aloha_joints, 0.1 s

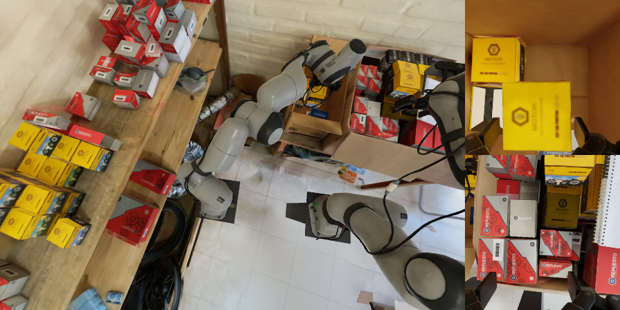R joints -1 -40 -12 -136 -7 105 -5, 370 -414 409, 17 -2 -99, -8 -100 0, 86. L joints -28 56 -23 -53 28 111 -43, 637 -198 142, 16 3 -99, -13 -99 -5, 89. Camera -48 129 1054, 25 11 -96, 15 -99 -7
[-0.496, 0.984, -0.400, -0.927, 0.484, 1.932, -0.742, 0.99, -0.016, -0.703, -0.217, -2.366, -0.123, 1.829, -0.090, 0.96]

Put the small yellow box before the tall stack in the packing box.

[-0.472, 0.874, -0.413, -1.025, 0.483, 1.965, -0.755, 1.00, -0.016, -0.703, -0.217, -2.366, -0.123, 1.829, -0.090, 0.96]
